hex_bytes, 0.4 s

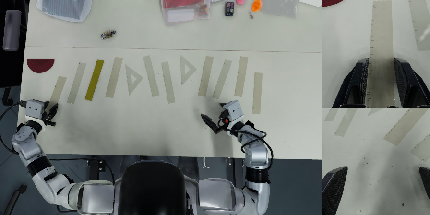R 198 812 102, -53 61 59, 84 27 48, 84. L -382 847 126, 18 63 75, 96 3 -26, 30. Camera 857, 2 99 14, 100 -2 0

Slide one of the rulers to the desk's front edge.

80080080080080080000068D8B164B93980E6FCB02
